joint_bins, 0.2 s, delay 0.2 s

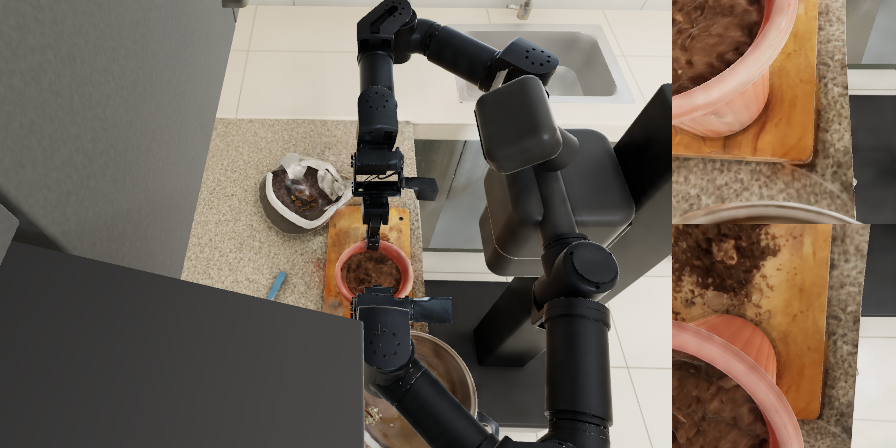R joints -93 -38 97 -126 3 -3 63, 313 31 142, 1 35 -94, -1 94 34, 18. L joints 88 103 84 -123 -7 -44 -62, 310 189 140, -1 -39 -92, 0 92 -39, 18. Camera 383 551 1054, 1 -53 -85, -100 -2 0

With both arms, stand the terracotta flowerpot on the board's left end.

128 128 128 128 128 128 128 91 128 128 128 128 129 128 127 90
